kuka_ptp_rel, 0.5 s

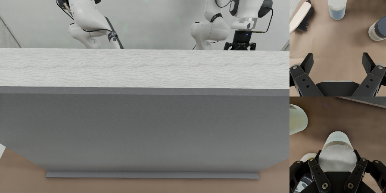R joints 14 15 6 -109 -2 124 12, 573 -183 87, 0 0 -100, 19 -98 0, 77. L joints -16 -61 16 -158 18 127 -8, 372 448 273, 47 0 -88, 0 -100 0, 88. Camera 1055 -30 879, -60 0 -80, -1 100 1

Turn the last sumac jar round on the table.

R: PTP_REL {A1 -0.05, A2 -0.06, A3 0.05, A4 -0.08, A5 0.32, A6 0.03, A7 -0.04}
R: GRIP(87.6)
